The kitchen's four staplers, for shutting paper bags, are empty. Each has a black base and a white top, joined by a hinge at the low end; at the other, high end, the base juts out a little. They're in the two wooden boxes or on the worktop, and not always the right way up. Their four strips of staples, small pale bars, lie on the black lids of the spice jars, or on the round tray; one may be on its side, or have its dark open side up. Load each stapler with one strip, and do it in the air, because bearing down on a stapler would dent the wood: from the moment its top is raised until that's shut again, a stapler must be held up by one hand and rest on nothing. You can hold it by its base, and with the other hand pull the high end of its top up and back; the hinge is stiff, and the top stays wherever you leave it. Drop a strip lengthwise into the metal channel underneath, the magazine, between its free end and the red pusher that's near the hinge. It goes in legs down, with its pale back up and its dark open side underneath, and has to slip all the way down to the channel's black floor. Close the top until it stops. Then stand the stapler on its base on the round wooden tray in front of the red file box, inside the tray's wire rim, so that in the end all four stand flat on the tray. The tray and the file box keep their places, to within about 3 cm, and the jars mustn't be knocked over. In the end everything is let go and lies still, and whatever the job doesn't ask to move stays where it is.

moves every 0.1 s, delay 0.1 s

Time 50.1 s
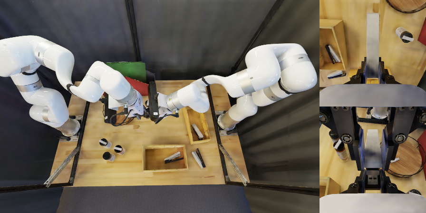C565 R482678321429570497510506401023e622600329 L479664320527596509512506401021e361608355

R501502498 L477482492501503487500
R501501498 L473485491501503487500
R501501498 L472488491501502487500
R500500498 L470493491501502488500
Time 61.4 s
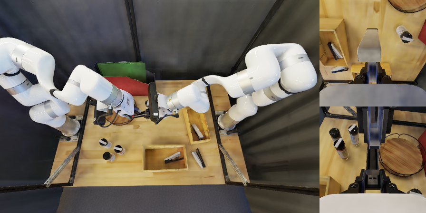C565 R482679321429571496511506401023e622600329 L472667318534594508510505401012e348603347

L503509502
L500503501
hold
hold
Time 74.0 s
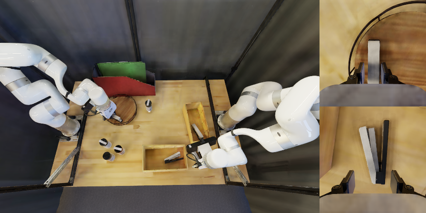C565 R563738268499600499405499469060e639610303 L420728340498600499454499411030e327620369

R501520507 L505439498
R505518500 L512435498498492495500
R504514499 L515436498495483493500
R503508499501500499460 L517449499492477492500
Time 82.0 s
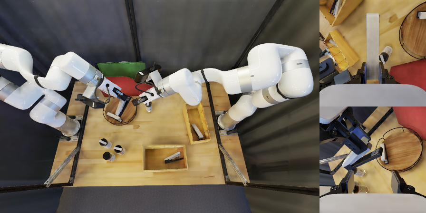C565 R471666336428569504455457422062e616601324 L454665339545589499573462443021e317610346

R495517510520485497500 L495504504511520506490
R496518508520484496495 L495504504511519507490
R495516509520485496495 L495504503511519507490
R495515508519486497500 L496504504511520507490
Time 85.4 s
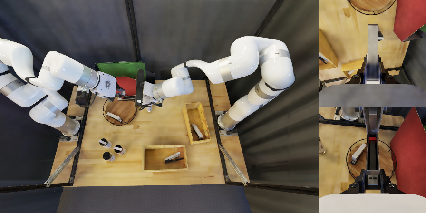C565 R467679344430570515497518402023e606601335 L451656341551584515498518402021e315617356

L469501498499503487500
L470504499500503487500
L474507500500503489500
L478508500499502490500
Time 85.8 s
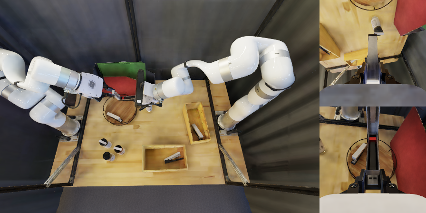C565 R467679344430570515497518402023e606601335 L440656341567574512498519402021e298634359

L487505499499501495514
L495503499500501499514
L500501499500500500510
hold
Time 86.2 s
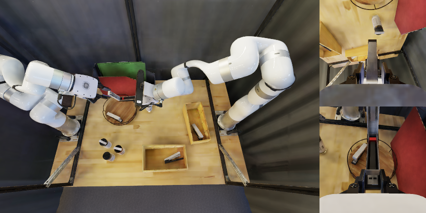C565 R467679344430570515498518402023e606601335 L436658341570571511498518402034e292642359

hold
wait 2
L494490498
L489481497
L488475480
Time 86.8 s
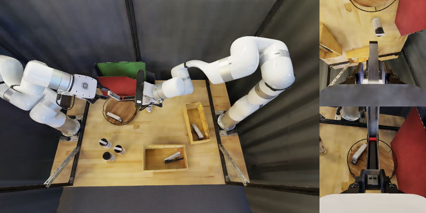C565 R467679344430570515498518402023e606601335 L434655340569572511498518402034e292642360

L488477463
L490497453502503503500
L492517449502504508500
L490541461502506516500
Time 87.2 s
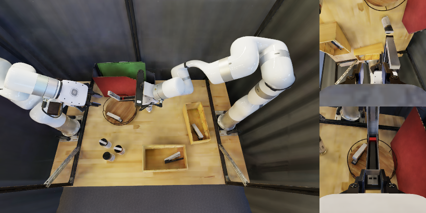C565 R467679344430570515498518402023e606601335 L429654321565575509495516401034e295638361

L487555474502509521500
L486560480500508522500
L486560482500508523500
L485561483500508524495
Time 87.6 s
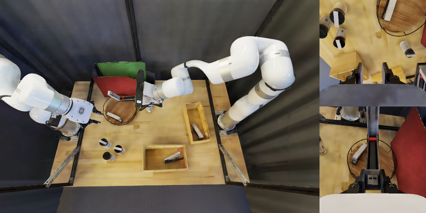C565 R467679344430570515498518402023e606601335 L423677311539592502476512404034e306628363

L485561484501508523495
L486557486501507522495
L486553487501506521500
L490539492501504515500
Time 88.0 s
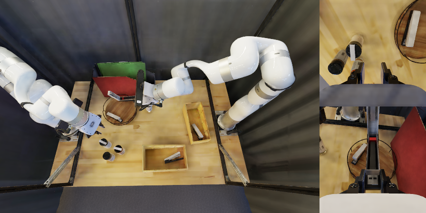C565 R467679344430570515498518402023e606601335 L417701303509600499462503408029e321616361

L493527496501502510500
L497512498500501505500
L499504501
hold
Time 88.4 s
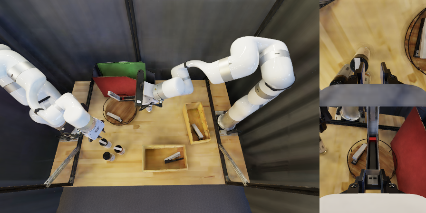C565 R467679344430570515498518402023e606601335 L416707302500600500460500408029e329610357

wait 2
L500502492
L500505483
L499513479
L499519478
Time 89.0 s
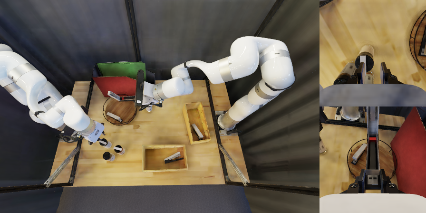C565 R467679344430570515498518402023e606601335 L416709296501600498460499408029e333608355

L497520488
L497519498
L498511500
L498504501
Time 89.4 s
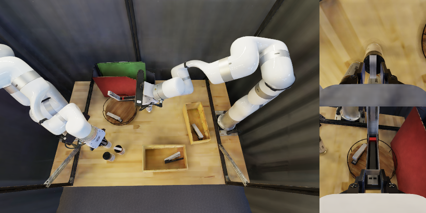C565 R467679344430570515498518402023e606601335 L415716292500600500460500408029e338606351

hold
hold
L500501500
L500502500
L500502500
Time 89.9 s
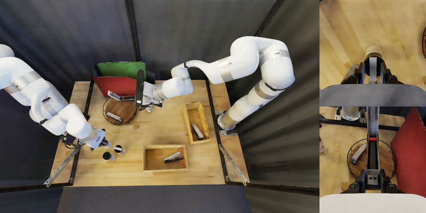C565 R467679344430570515498518402023e606601335 L416717292500600499460499408029e338605350

L500502500
L500502500
L499502501
L499503501
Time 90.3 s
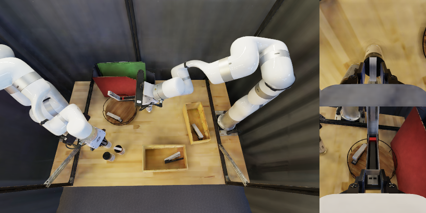C565 R467679344430570515498518402023e606601335 L416717292500600500460500408029e338605350

L500503500
L500502500
L500502500
L500502500
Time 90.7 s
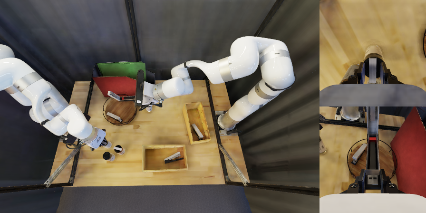C565 R467679344430570515498518402023e606601335 L416718292500600499460499408029e339605350

L500500500
hold
hold
hold
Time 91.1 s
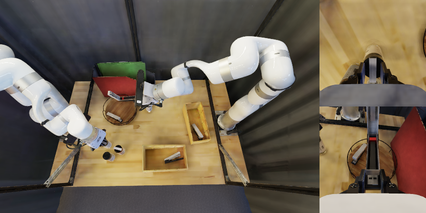C565 R467679344430570515498518402023e606601335 L416718292500600499460500408029e339605349

hold
L499499500
L499499500500500500472
L499499500500500500472
L499500500500500500484
L500499500500500500489
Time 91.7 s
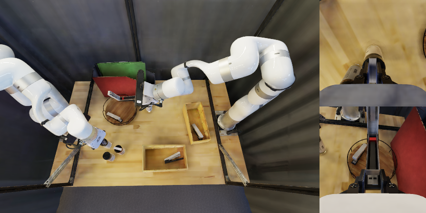C565 R467679344430570515498518402023e606601335 L416718292500600500460500408012e338605350

L500499500500500500489
L500500500500500500489
L500491500
L500482500
L504468499
L504459499500500498490
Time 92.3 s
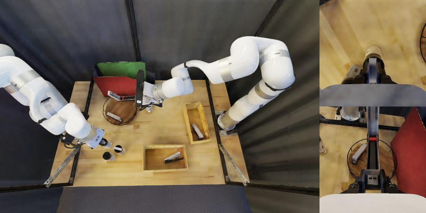C565 R467679344430570515498518402023e606601335 L414711293498600501460500408012e336607352

L519453507500496494490
L530451516501493491490
L537455522501491489490
L541459525502491488490
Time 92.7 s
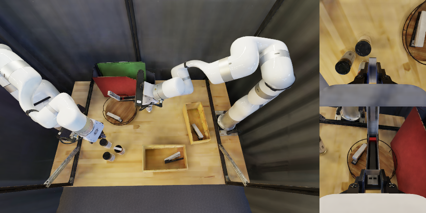C565 R467679344430570515498518402023e606601335 L425692300509600503469506405012e331609354

L541462528503490488490
L542463527503490488490
L541463527503490489490
L541463529503490489490
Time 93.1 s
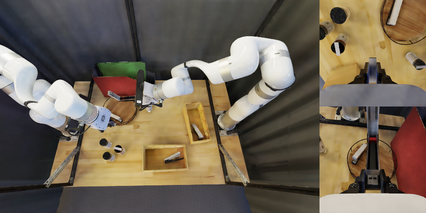C565 R467679344430570515498518402023e606601335 L443677312525596511485515402012e329608352

L535467536502491490490
L529472544501492492490
L518481551501496496490
L508488555
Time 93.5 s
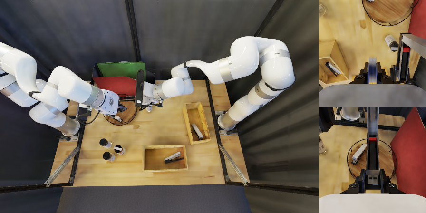C565 R467679344430570515498518402023e606601335 L455665329535592516496519402012e329607349

L505500541
L507510526
L505515513
L503515507
